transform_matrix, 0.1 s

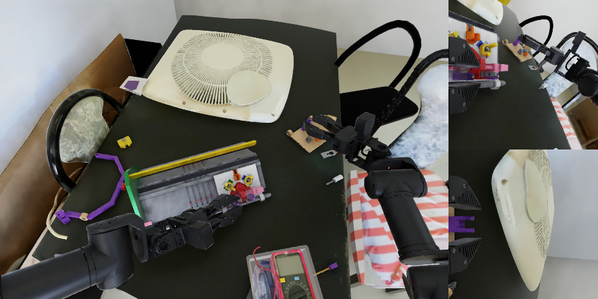R 702 -311 64, 84 46 -27, 48 -88 0, 41. L 424 9 73, 48 -79 -37, -75 -15 -64, 22. Camera 142 78 750, 57 -8 -82, -13 -99 0
right matrix: 0.235 0.480 0.845 0.702 0.129 -0.877 0.463 -0.311 0.963 0.000 -0.269 0.064; gripper: 0.041
left matrix: -0.456 -0.749 0.480 0.424 -0.588 -0.151 -0.795 0.009 0.668 -0.645 -0.372 0.073; gripper: 0.022

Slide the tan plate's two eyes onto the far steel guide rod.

right matrix: 0.236 0.479 0.845 0.709 0.129 -0.878 0.461 -0.308 0.963 0.000 -0.269 0.062; gripper: 0.042
left gripper: 0.023
